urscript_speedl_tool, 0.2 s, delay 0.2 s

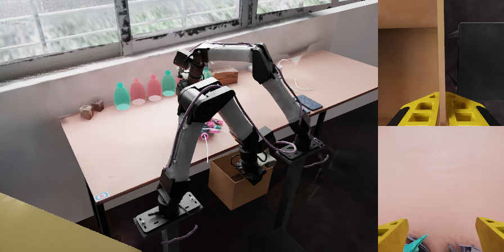R 0 625 1198, -20 94 29, 84 1 55, 71. L 238 771 795, 24 96 13, 53 -2 -85, 3. Camera 739, 0 55 84, 100 0 0

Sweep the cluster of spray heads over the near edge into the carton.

speedl(in_tool([-0.002, 0.002, 0.002, 0.00, 0.00, 0.00]), a=5) # right
rq_move(66) # right
speedl(in_tool([-0.007, -0.024, 0.021, -0.01, -0.01, 0.00]), a=5) # left
rq_move(255) # left
